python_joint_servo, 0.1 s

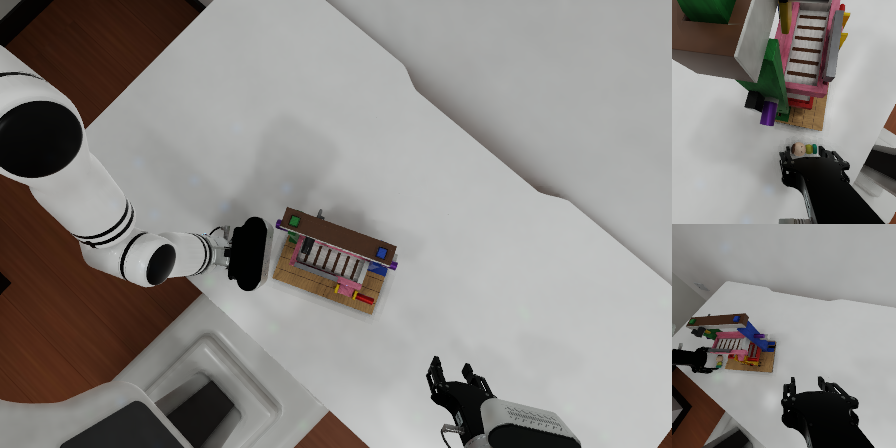R joints 50 52 -3 98 22 0 -96, 342 -230 165, 33 37 -87, 48 -86 -18, 46. L joints -79 -100 28 -93 -19 30 80, 250 130 30, 19 -10 -98, -81 -58 -10, 61. Camera 319 -14 843, 9 9 -99, 68 -73 0
right.servo_j([0.881, 0.914, -0.047, 1.714, 0.381, 0.006, -1.670])
right.gripper.move(0.046)
left.servo_j([-1.386, -1.744, 0.494, -1.620, -0.336, 0.522, 1.396])
left.gripper.move(0.061)

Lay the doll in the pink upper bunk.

right.gripper.move(0.047)
left.servo_j([-1.377, -1.760, 0.499, -1.590, -0.339, 0.507, 1.398])
left.gripper.move(0.062)
